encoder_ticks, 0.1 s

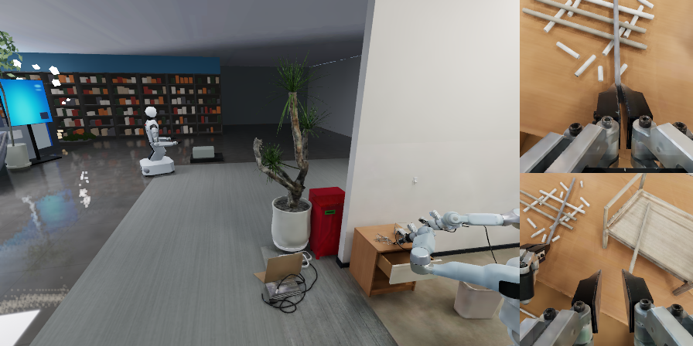R joints 41 70 -73 84 131 -32 45, 680 51 482, 64 22 -73, 40 -91 7, 19. L joints -13 -53 50 -86 -120 19 -65, 714 169 389, 70 9 -71, 19 -98 7, 3. Camera -629 1500 1481, 93 -20 -32, -22 -98 0
2515,2845,1216,3000,3536,1688,2565,19,1897,1450,2621,1065,683,2259,1309,3

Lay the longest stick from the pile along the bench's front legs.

2551,2824,1159,3034,3473,1686,2457,19,1882,1483,2621,1021,697,2288,1320,0
